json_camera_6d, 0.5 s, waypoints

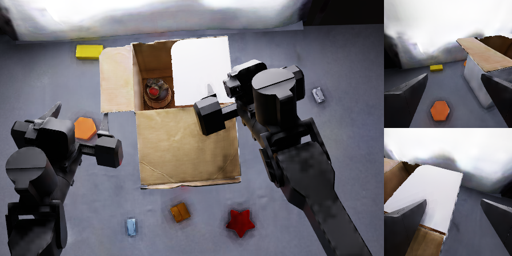R 75 -84 765, -30 -57 77, 93 -36 10, 86. L -202 -28 784, 17 -80 58, 98 18 -5, 85. Camera 893, 0 -29 -96
{"right": {"position": [0.075, -0.084, 0.765], "rotation": [-0.218, -0.742, -0.634, 0.929, -0.357, 0.098], "gripper": 0.086}, "left": {"position": [-0.202, -0.028, 0.784], "rotation": [0.058, -0.576, -0.815, 0.983, 0.176, -0.054], "gripper": 0.085}}

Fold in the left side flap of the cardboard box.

{"right": {"position": [0.084, -0.083, 0.759], "rotation": [-0.220, -0.717, -0.662, 0.920, -0.378, 0.103], "gripper": 0.086}, "left": {"position": [-0.198, -0.047, 0.767], "rotation": [0.062, -0.590, -0.805, 0.982, 0.179, -0.055], "gripper": 0.086}}
